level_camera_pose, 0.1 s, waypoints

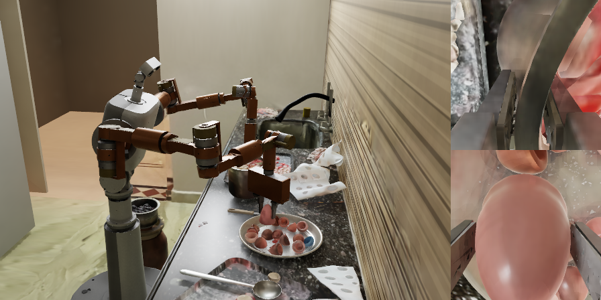R 149 742 1384, 0 100 0, 70 0 -72, 49. L 102 669 1723, -5 96 -27, -12 -28 -95, 11. Camera 817, 0 34 94, 100 0 0
R537686596500600500570500428049 L525667681495596473488472405011

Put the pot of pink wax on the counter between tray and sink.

R537680596500600499570499428040 L526660681496596472488472405000
